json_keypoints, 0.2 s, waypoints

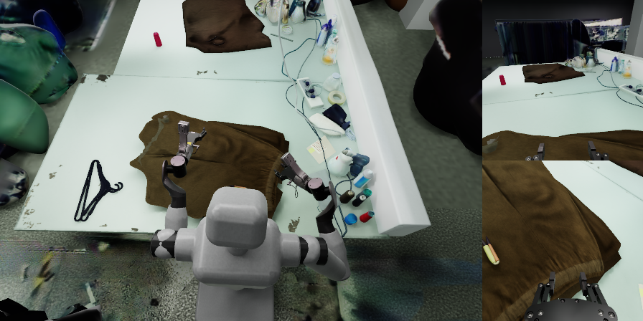R 417 -185 218, 65 49 -59, 69 -71 17, 39. L 569 231 298, 96 -12 -24, -13 -99 -1, 71. Camera -149 -1 1288, 49 1 -87, 5 -100 2
{"right": {"points": [338.8, -243.6, 288.5, 396.4, -164.5, 213.1, 436.8, -206.1, 223.3]}, "left": {"points": [453.9, 246.3, 326.4, 563.7, 186.5, 297.6, 575.3, 276.4, 298.0]}}

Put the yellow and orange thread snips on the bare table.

{"right": {"points": [337.0, -163.5, 270.6, 362.5, -90.1, 174.7, 413.5, -116.3, 186.0]}}
